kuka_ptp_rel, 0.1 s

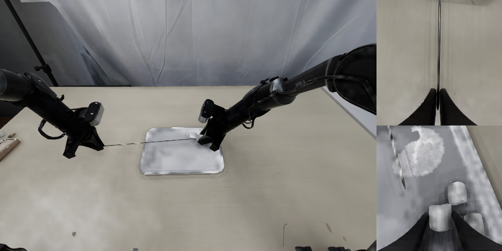R joints 18 121 -65 64 39 -110, 361 -52 30, 12 60 -79, 98 -21 -1, 21. L joints 11 107 -60 -27 54 112, 314 276 52, 2 -35 -94, -100 -9 1, 1. Camera -15 -4 459, 71 0 -70, -1 -100 -1

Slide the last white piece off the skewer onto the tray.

R: PTP_REL {A1 0.02, A2 -0.09, A3 -0.04, A4 -0.22, A5 -0.02, A6 0.26}
R: GRIP(33.2)
L: GRIP(0.0)
